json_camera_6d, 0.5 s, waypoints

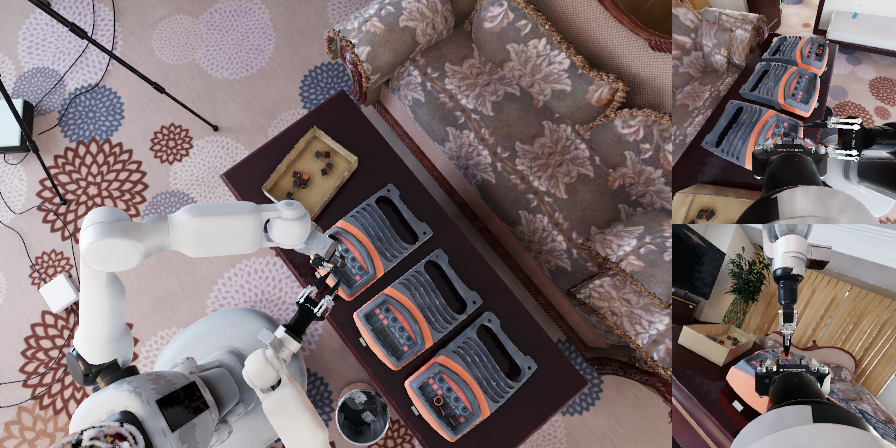R -6 143 1273, 59 -77 24, 73 40 -55, 39. L 15 110 1282, 41 39 83, -54 83 -12, 19. Camera 1447, 0 -20 -98
{"right": {"position": [-0.006, 0.143, 1.273], "rotation": [-0.330, -0.502, -0.800, 0.734, 0.396, -0.551], "gripper": 0.039}, "left": {"position": [0.015, 0.110, 1.282], "rotation": [0.734, 0.397, -0.551, -0.543, 0.830, -0.124], "gripper": 0.019}}

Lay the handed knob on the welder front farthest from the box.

{"right": {"position": [0.010, 0.121, 1.286], "rotation": [-0.330, -0.502, -0.800, 0.733, 0.397, -0.552], "gripper": 0.040}, "left": {"position": [0.015, 0.111, 1.281], "rotation": [0.732, 0.394, -0.556, -0.544, 0.829, -0.129], "gripper": 0.007}}
